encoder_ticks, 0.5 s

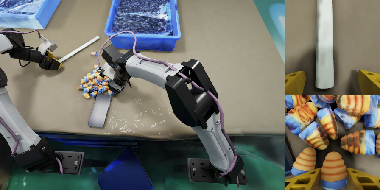R joints 49 137 110 -42 -9 -17, 340 112 25, 11 37 -92, 92 -38 -4, 29. L joints 27 135 104 -47 34 64, 478 451 27, 41 -43 -81, -66 -75 6, 62. Camera 3 -40 617, 45 4 -89, 5 -100 -2
2601,3602,3299,1565,1943,1854,29,2357,3581,3228,1510,2437,2774,62

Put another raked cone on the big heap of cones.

2599,3594,3306,1596,1961,1871,40,2171,3633,3456,1384,2446,2892,62
